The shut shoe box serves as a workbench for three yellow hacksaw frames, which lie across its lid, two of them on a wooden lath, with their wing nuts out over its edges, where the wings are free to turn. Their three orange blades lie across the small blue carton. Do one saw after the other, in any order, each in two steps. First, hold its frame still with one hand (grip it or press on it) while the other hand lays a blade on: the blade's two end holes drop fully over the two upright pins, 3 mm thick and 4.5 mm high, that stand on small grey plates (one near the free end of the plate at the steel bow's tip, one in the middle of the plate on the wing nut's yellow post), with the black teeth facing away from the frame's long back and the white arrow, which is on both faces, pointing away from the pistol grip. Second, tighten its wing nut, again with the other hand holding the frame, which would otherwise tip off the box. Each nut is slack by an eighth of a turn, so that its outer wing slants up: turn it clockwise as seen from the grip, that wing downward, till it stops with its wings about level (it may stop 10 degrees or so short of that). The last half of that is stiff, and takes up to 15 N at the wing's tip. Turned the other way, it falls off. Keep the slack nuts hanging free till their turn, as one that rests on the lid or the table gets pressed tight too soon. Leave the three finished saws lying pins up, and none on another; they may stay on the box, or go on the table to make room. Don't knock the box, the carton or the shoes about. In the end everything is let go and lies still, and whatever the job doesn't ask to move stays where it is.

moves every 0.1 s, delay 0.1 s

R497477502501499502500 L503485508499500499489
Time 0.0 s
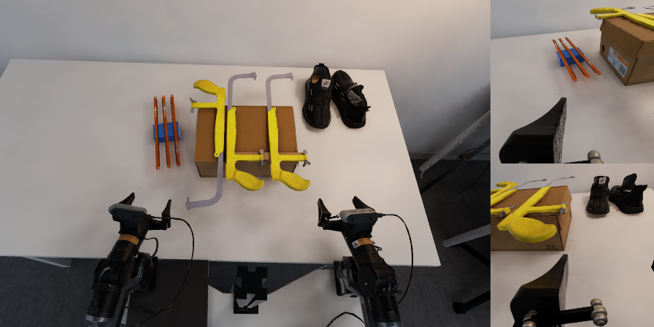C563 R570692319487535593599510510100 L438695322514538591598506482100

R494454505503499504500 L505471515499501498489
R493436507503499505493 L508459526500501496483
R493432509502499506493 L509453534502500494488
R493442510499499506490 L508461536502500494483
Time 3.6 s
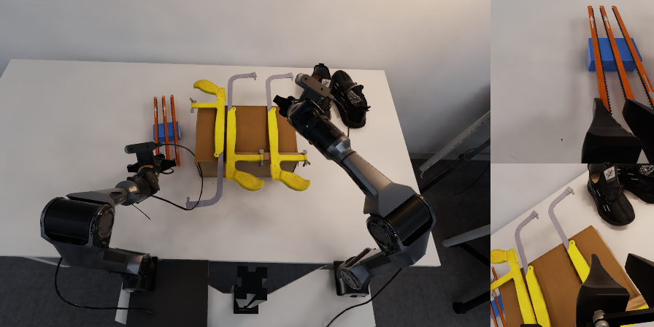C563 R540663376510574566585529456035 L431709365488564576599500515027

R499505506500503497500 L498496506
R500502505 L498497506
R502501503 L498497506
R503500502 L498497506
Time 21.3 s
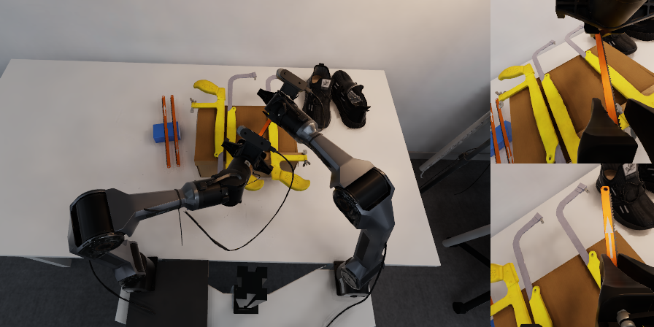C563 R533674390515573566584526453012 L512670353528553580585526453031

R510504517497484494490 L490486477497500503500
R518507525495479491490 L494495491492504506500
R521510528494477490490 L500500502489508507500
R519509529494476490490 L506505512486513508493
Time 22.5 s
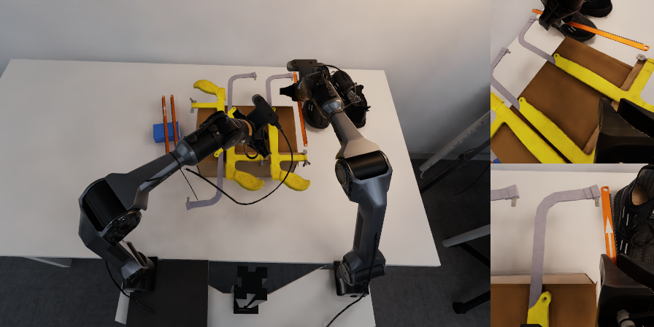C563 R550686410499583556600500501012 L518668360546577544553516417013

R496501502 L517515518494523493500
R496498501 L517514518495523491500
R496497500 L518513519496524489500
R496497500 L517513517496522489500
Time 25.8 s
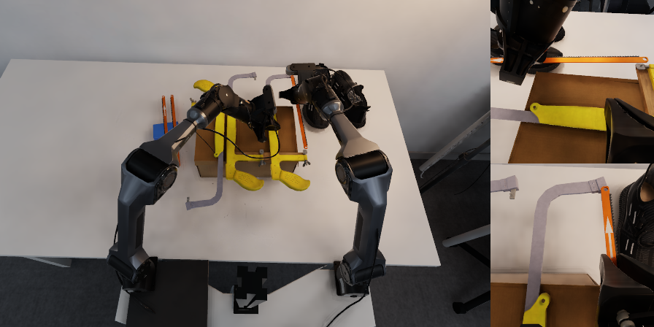C563 R549689410497582557600501503013 L531681373574567508508503400000

R500498497503500499490 L503517500497500499500
R499497498 L502515500497499499500
R499497499 L502514500497499499500
R498498499 L502514500497499499500
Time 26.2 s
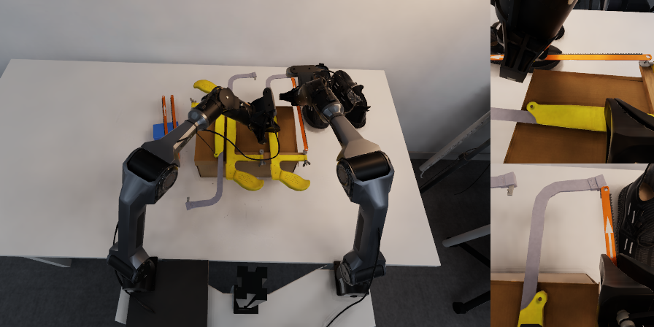C563 R550690410498582558600500504013 L531683373574567507508502400000

R499499499 L502514500497500499500
R498499499 L502515499497500499500
R498498499 L501513499497499499500
R498497500 L501511500497499499500
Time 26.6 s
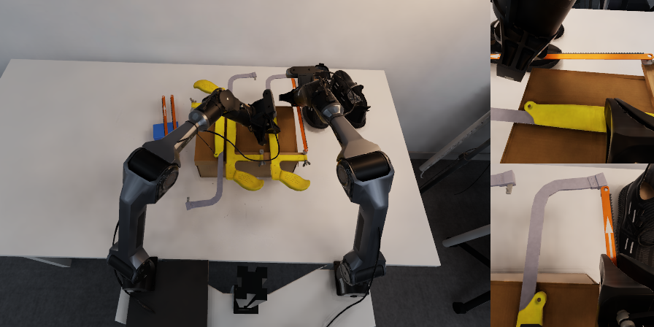C563 R550691409498581558600500504013 L531685373574566507508502400000

R499496499 L501509500497499499500
R499496499 L501507500
R498496499 L501508500
R499496500 L501508500
R498496500 L501508500
R499496500 L501508500
R499496500 L501508500
R499496500 L501508500
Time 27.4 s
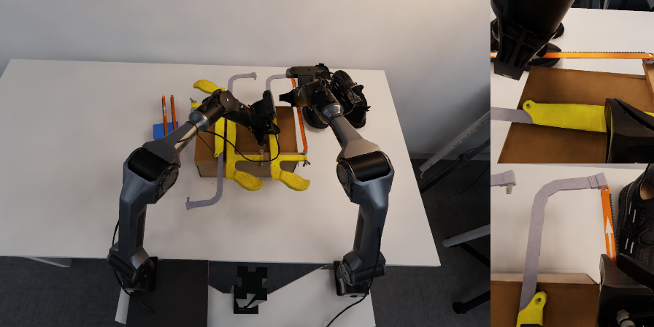C563 R550691409498581558600500504013 L531686373575566507508502400000

R498496500 L500507500
R498496499 L499505500
R499496500 L499502500
R499497500
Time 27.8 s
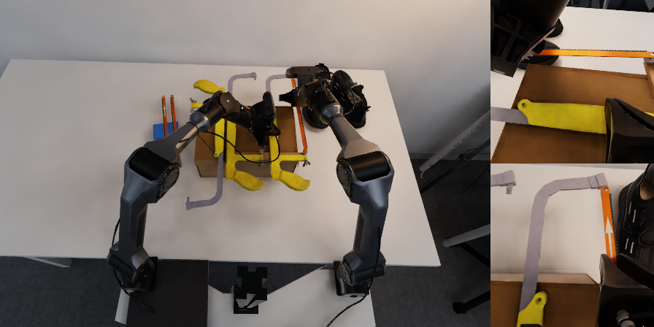C563 R549691409498581558600500504013 L532687373575566506508500400000

R499497500
R499497500
R499498500
R499498500
R499499500
hold
R499500499
hold
R499501499
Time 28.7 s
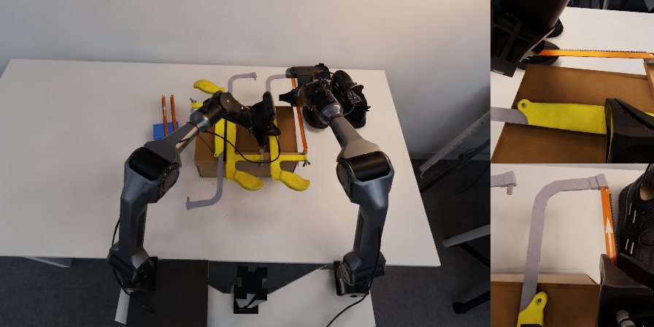C563 R549691409498581558600500504013 L532687373575566506508499400000

hold
R499500500
R499500499
R499501499
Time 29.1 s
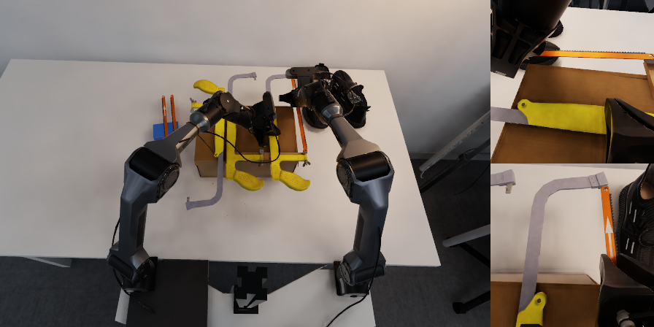C563 R549691409498581558600500504013 L532687373575566506508499400000

R499502499
R499501500
hold
hold
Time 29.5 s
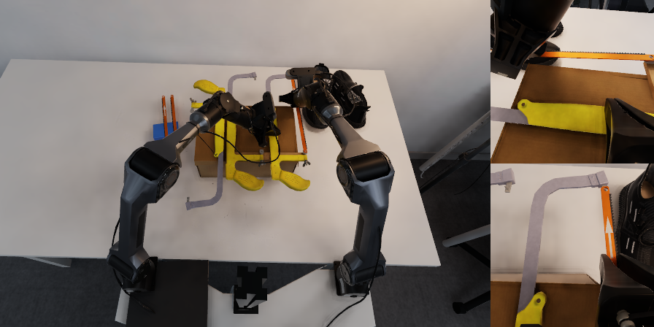C563 R549692409498581559600500504013 L532687373575566506508499400000

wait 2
R498501500
R498502500
R499502500
R499503499
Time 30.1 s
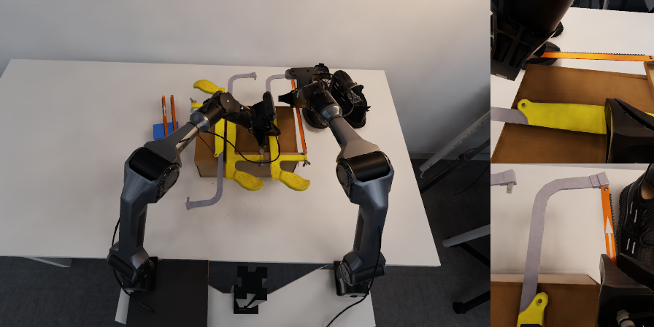C563 R549692409498581559600500504013 L532687373575566506508499400000

R500503499500500500514
R500503499500500500513
R500502499500500500510
hold
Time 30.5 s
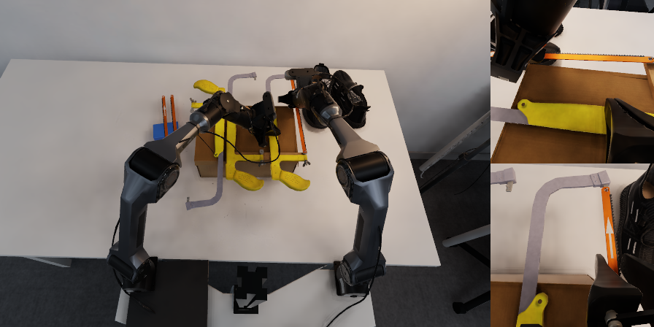C563 R549692409498581559600500504024 L532687373575566506508499400000

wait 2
R501493499
R502486499
R503477491
R503469482499501500500
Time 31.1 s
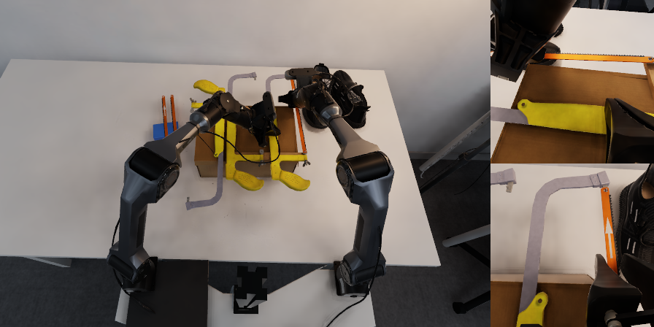C563 R549691409498581559600500504024 L532687373575566506508499400000

R504475470497501499500
R506487459494501497500
R507499455493501496500
R508503453493502496506
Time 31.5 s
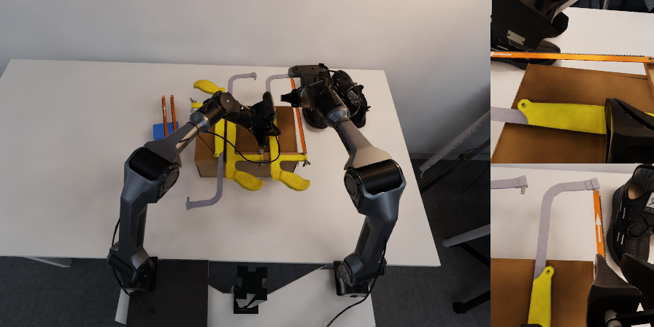C563 R550682400499581558600499503024 L532687373575566506508499400000

R508503454493502496506
R509502453493502496500
R507502467495501497500
R507502467495502496500
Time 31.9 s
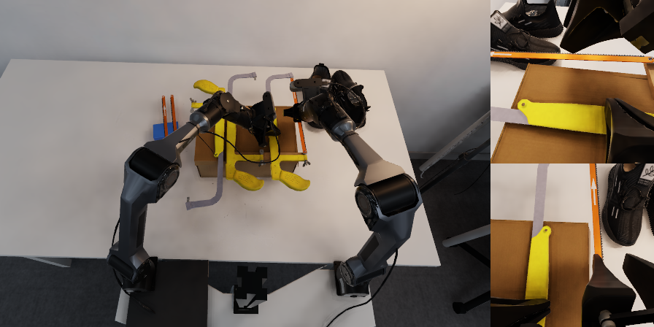C563 R551682386503584554600495503030 L532687373575566506508499400000

R508502463494502496500
R509502455493502495500
R507502466495502497500
R505502466495502496506
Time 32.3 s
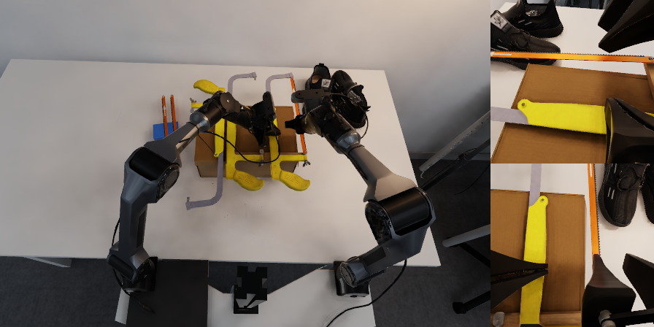C563 R552682375506586550600492502030 L532687373575566506508499400000

R503502462494502496506
R502502455493502495500
R499502454493502495500
R498503459494503496500
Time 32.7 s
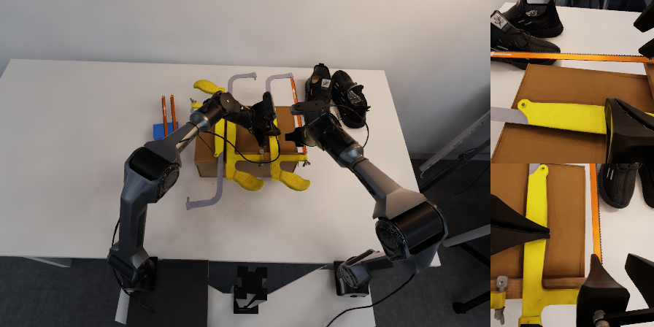C563 R551682363509588546599489502035 L532687373575566506508499400000

R498503465494503496500
R499503472495503496500
R501502479496502497500
R502503482497502497505
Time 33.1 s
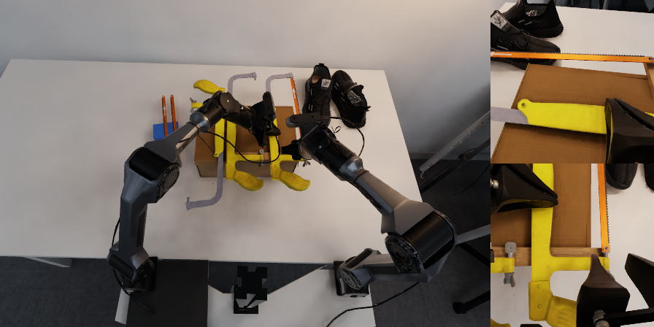C563 R549682353512590542599487501035 L532687373575566506508499400000

R502504484497502497505
R502505486497502497500
R502505487497502497500
R503504489497501497500
